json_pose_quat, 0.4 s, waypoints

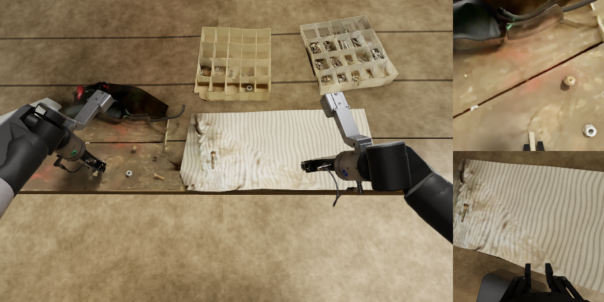R 505 -185 111, 40 28 -87, 24 -95 -20, 20. L 543 359 3, 10 -5 -99, -42 -91 0, 11. Camera 156 -7 858, 46 2 -89, 1 -100 -2
{"right": {"position": [0.505, -0.185, 0.111], "rotation": [0.124, -0.963, -0.098, -0.219], "gripper": 0.020}, "left": {"position": [0.543, 0.359, 0.003], "rotation": [0.011, 0.975, -0.217, 0.055], "gripper": 0.011}}

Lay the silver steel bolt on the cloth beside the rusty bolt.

{"left": {"position": [0.542, 0.361, 0.003], "rotation": [0.010, 0.975, -0.214, 0.052], "gripper": 0.000}}
